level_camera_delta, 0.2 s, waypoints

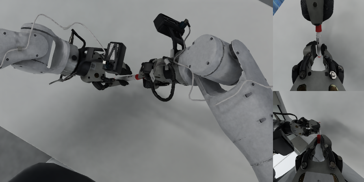R 16 878 197, -57 82 9, 80 58 -14, 10. L -31 936 203, 82 56 -15, -18 0 -98, 13. Camera 1045, 0 98 18, 100 0 0

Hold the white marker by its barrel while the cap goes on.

R522484497502500490490 L494511504495495509487
